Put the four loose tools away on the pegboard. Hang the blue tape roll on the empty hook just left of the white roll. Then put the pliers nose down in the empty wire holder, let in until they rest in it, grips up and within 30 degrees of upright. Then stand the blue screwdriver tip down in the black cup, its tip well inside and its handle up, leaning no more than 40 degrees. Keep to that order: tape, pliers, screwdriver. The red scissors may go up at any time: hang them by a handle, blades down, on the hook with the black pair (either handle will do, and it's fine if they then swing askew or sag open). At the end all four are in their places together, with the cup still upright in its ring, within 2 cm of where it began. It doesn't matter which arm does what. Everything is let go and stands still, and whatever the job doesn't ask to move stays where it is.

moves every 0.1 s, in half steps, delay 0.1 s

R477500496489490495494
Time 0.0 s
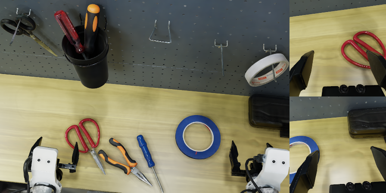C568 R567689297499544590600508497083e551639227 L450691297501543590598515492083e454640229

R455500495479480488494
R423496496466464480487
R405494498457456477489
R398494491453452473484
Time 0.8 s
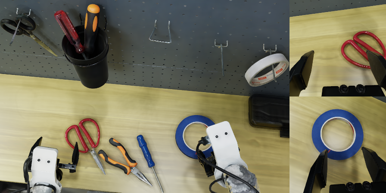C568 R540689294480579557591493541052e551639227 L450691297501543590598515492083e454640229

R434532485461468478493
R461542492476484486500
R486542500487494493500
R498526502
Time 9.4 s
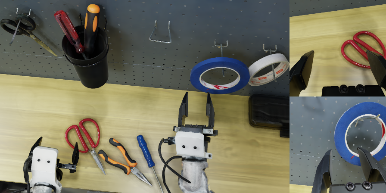C568 R530651312505487599596473491040e540641227 L450691297501543590598515492083e454640229

R575516431456490525500
R597516451443490534500
R599516465442490537500
R589520464444490536500
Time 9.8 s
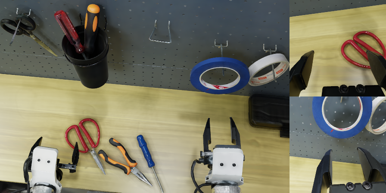C568 R543655300500515599599485502040e548640212 L450691297501543590598515492083e454640229

R567520470457494527500
R551518474468496520500
R530512483483500510500
R517504490492500505500
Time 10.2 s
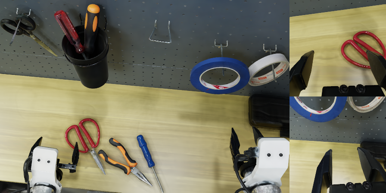C568 R555658296492538592600502508040e556637210 L450691297501543590598515492083e454640229

R510500495
R508502495
R510500495
R510500495
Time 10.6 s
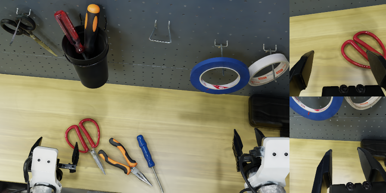C568 R555658296491539592600503508040e557637210 L450691297501543590598515492083e454640229

R508502495
R504502498
hold
L498498502500498500500e500500500
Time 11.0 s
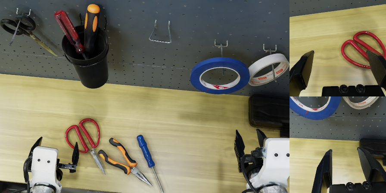C568 R556658295491539592600503508040e557637209 L450691297501543590598515492083e455640229

L495494509504492498500e502500502
L492486519507482493500e505500506
L487480526509472489500e509502509
L483476530510462485500e511502509
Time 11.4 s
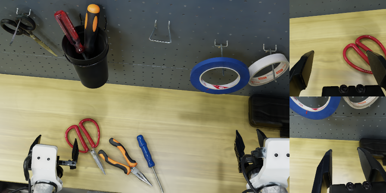C568 R556658295491539592600503508040e557637209 L449689299494540591599513501083e455640230

L482474534512456481500e514502515
L483476532509450475500e516500518
L488486523505446471500e518500518
L500494518498444466500e518500518
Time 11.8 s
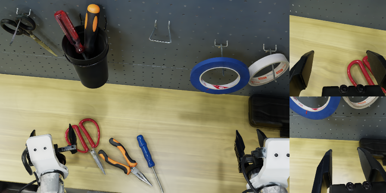C568 R556658295491539592600503508040e557637209 L446685305472537589595499531083e458640233

L513504511494446460500e521500522
L530514499485448457500e522498520
L549524491477452454500e523498522
L568530482471458453500e523496522
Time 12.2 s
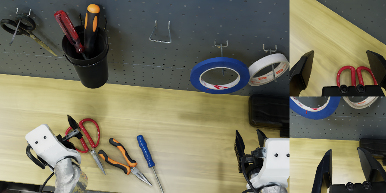C568 R556658295491539592600503508040e557637209 L448686306456549575580484558083e461640236

L588532474465466454500e523496522
L605530464459474454500e524496519
L616522457455484457500e522494520
L621514450451494461500e522494518
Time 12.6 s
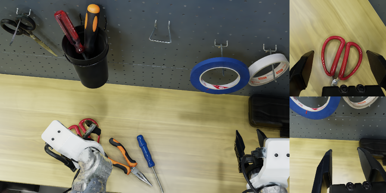C568 R556658295491539592600503508040e557637209 L465692300460578548558481579083e466639240

L621504446452500465500e520494518
L614496443455506471500e520494516
L605490444459512474500e518494514
L589486448464514480500e515494510
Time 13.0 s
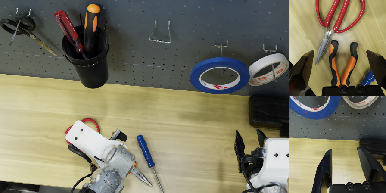C568 R556658295491539592600503508040e557637209 L480692292474593526555492583083e469639242

L574482458470514483500e513494511
L557482468479512488500e511496509
L540486480487510491500e507498505
L525490493495506494500e504498504
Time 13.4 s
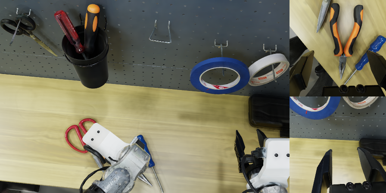C568 R556658295491539592600503508040e557637209 L491691284483598510560502580083e470638243

L516492500
L511492505
L511492507
L509494505
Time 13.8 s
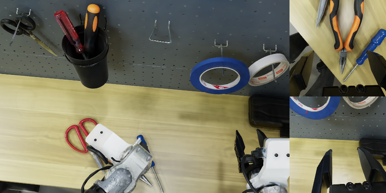C568 R556658295491539592600503508040e557637209 L492690283484598508561503579083e471638244

L509494505
L506496503
L504496504
L504498502
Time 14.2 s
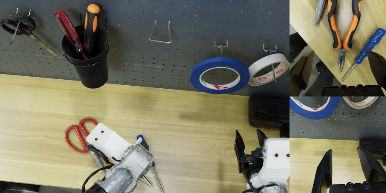C568 R556658295491539592600503508040e557637209 L493690284485598509561502579083e471638244

hold
hold
hold
hold
L502520504500502500485
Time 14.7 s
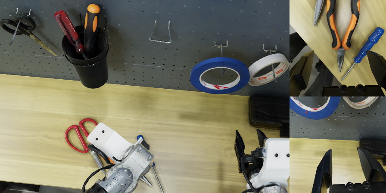C568 R556658295491539592600503508040e557637209 L493690284485598509561502579083e471638244

L503542506500502500485
L498554502498502502484
L494558499496500502491
L492548499498500502495
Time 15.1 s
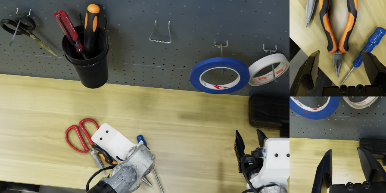C568 R556658295491539592600503508040e557637209 L495696285486598511564501577062e474636246

L488542497
L487526495
L489514495
L494506497498498500462
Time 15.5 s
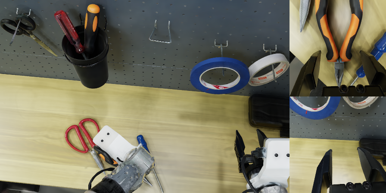C568 R556658295491539592600503508040e557637209 L494701285485598510564501577061e477635248

L496504498498498500462
L494504499498498502475
L496504498500498502483
L496470498500498500483
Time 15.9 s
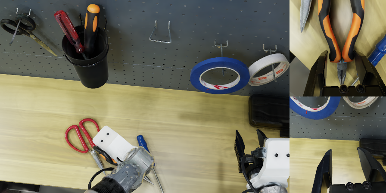C568 R556658295491539592600503508040e557637209 L494701285485598510563502577041e476635248

L496438498500500500483
L504424504
L518424514506504497490
L513454509
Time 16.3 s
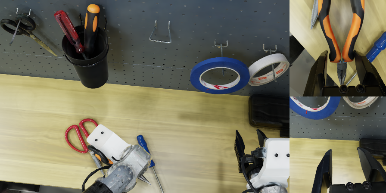C568 R556658295491539592600503508040e557637209 L492693284485599508562503579041e472637245

L505478506
L502492504
L502494504
L502494504
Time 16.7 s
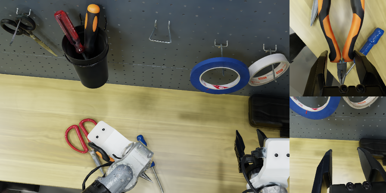C568 R556658295491539592600503508040e557637209 L493690285485599508562503579041e471637245

L502494504
L502494504
L502496504
hold
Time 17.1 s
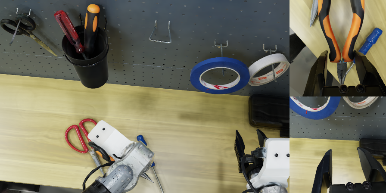C568 R556658295491539592600503508040e557637209 L493689285485598509562503578041e471637245

hold
L515474512511512495490
L527448523523522491490
L549410539541536485490
L560388548550544482490
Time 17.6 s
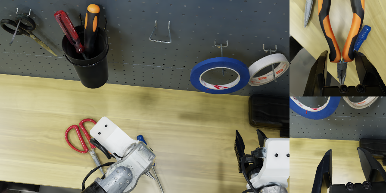C568 R556658295491539592600503508040e557637209 L497682288490597522570491571041e469637245

L564374553559548484490
L562370554561548487490
L555366558564542495490
L545366561567538503490
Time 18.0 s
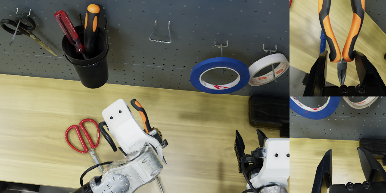C568 R556658295491539592600503508040e557637209 L506663296506586551584468545041e466636247

L529370565570530514490
L519374564571524522490
L507378566572516528490
L501382564572510530490
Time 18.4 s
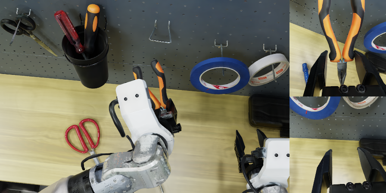C568 R556658295491539592600503508040e557637209 L512641307512559580593465513041e465631255

L493384565570506533490
L489388566570502535490
L483390566570500537490e493466529
L485390566570498537490
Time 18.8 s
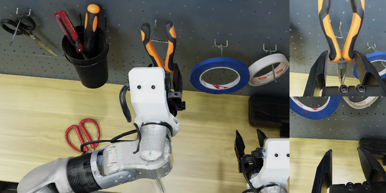C568 R556658295491539592600503508040e557637209 L512620318509517598599486493041e465624263

L486406574560498530490
L487422580549496523490
L488456572527496509490
L486476560514494502490
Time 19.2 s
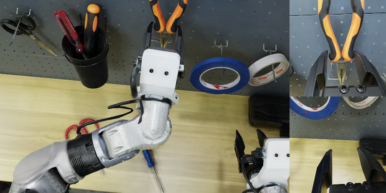C568 R556658295491539592600503508040e557637209 L512609328510491599599504490041e465619266

L488486538506496497490
L484482522504494496490
L485480512503496494490
L485478510503496494490
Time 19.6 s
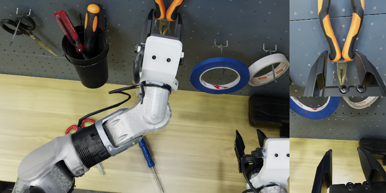C568 R556658295491539592600503508040e557637209 L513609333511489599599507490041e467618267

L487480509503496494490
L485480510503496494490
L489484507504496496490
L492490505
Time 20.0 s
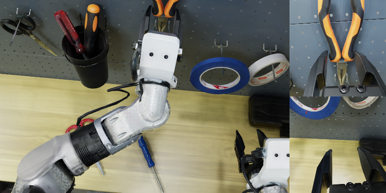C568 R556658295491539592600503508040e557637209 L512607334509488599599505491041e467617268

L496496502
hold
hold
hold
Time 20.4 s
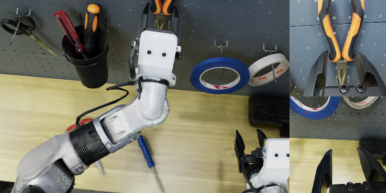C568 R556658295491539592600503508040e557637209 L511607334509487599600504492041e467617268

hold
L503514512498500498490
L509530523496500496490
L506554519
L499566508
L498566500
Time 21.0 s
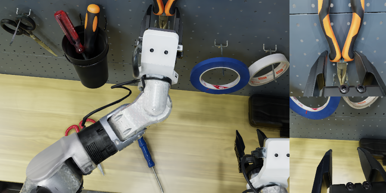C568 R556658295491539592600503508040e557637209 L512612337508489599600502492041e470618267

L502564496
L504552496
L504544496
L504528496
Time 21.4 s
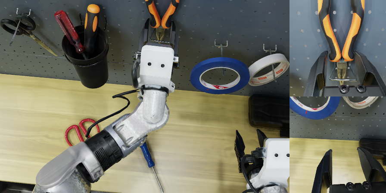C568 R556658295491539592600503508040e557637209 L511622337507489599600502493041e473622264

L504516496
L506508495498502504520
L506508495498502504520
L508510495498502504515
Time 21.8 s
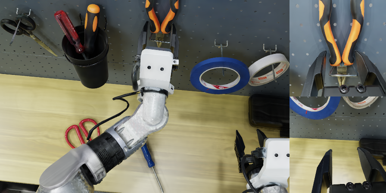C568 R556658295491539592600503508040e557637209 L511623337507488599600501493051e474622264

L508512495
L504512498
L502510498
L500508498
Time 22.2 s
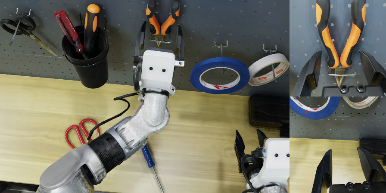C568 R556658295491539592600503508040e557637209 L512623336508488599600503492059e474622264

L500506500
hold
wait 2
L497500470
L494500442
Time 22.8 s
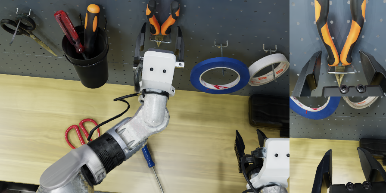C568 R556658295491539592600503508040e557637209 L512625336507489599600504493059e473623263

L498510412491502495500
L503516399485500492500
L496556410462494486496
L492588426443490480500
